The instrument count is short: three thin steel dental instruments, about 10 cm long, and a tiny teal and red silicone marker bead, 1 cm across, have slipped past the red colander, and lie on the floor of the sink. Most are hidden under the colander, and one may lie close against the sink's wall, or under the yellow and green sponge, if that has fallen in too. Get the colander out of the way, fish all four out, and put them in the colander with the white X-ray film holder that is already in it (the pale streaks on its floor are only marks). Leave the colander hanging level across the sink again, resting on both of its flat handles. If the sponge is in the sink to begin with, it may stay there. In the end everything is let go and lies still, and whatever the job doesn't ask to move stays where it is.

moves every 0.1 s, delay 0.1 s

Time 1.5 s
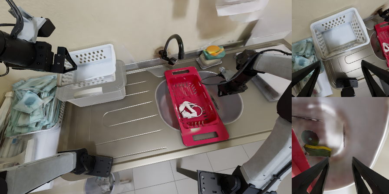C561 R598651334504600502599496517053 L429566319504588547599503486098

R504558516
R503555514499498499500
R501543510499498499500
R501533508498498499500
R499518505
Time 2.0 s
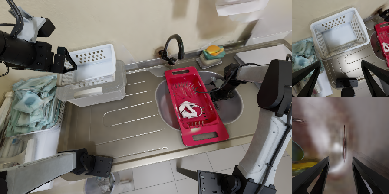C561 R600672336504600499598496517053 L429566319504588547599503486098

R499508505
R497502502
R497502501
R496502499
R496503499
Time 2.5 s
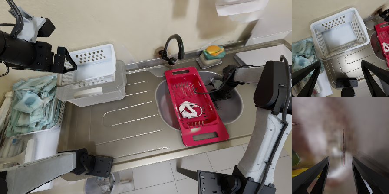C561 R600673338505600500598495517053 L429566319504588547599503486098

R497503498
R497503495
R499502494
R499501496
R500501497
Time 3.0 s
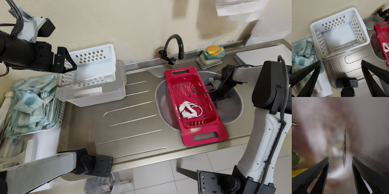C561 R599674338505600499598495519053 L429566319504588547599503486098

hold
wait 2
R500505500
R500509500501499501500
R500513500501499501495
R500514501501499500495
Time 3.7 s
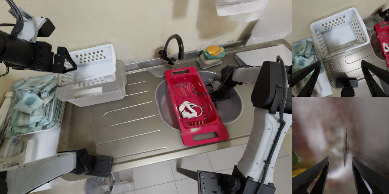C561 R599676337505600497598496520051 L429566319504588547599503486098

R501513501
R501511502
R501508503
R501507503
R501504504
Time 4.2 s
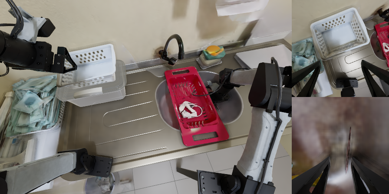C561 R599680336505600497598496520049 L429566319504588547599503486098

R501503504
R501503504
R501503504
R501503504
R501503504
R501503502
R501503502
R501503502502500500460
R501504502502500500460
R501504501501500500471
R501503498500500500492
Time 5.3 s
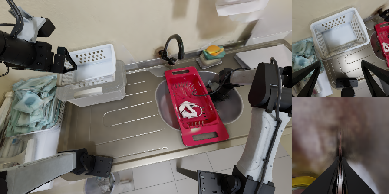C561 R599680338504600499598496520006 L429566319504588547599503486098

R501503497500500500494
R501503497500500500495
R500503498500500500495
R500503498
R500503498
R500503498
R500503498
R500503498
R497489495498499501495
R495476492497497501495
R491451491496495501495
R489426490496493502495
R487402496498492501495
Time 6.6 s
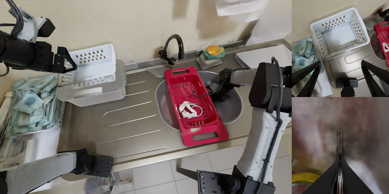C561 R598676335503600494597498523006 L429566319504588547599503486098

R486389501500491501495
R483389501500491501495
R480393498500490502495
R462408494499485502495
R445420493498479503495
